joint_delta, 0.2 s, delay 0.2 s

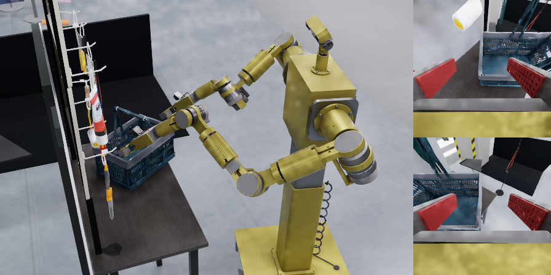R joints -35 112 -159 79 -8 -132 -85, 566 -207 209, 59 -49 -64, -65 -76 -1, 83. L joints -149 -97 136 -72 -29 68 -14, 730 41 214, 59 -49 -64, -64 -77 0, 83. Torso joints 188. Base. Camera 607 1559 1283, -10 -82 -56, -99 12 0

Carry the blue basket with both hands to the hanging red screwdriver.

B517509493
